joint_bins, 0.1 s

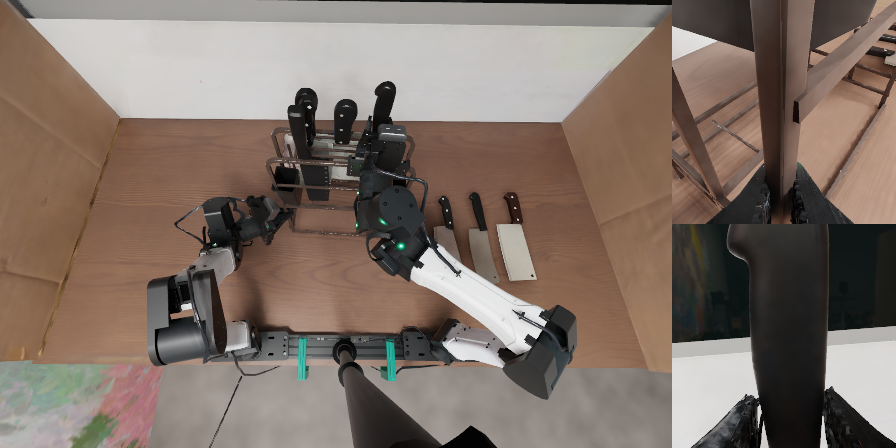R joints 49 79 66 31 51 -13, 363 -45 459, 98 -7 19, -7 -100 -2, 28. L joints 9 87 29 23 64 31, 334 156 141, 52 -81 -26, -84 -54 0, 11. Camera -8 39 895, 38 -1 -93, 0 -100 1

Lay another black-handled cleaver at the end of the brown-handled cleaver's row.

128 130 138 118 130 129 0 128 128 128 128 128 128 0
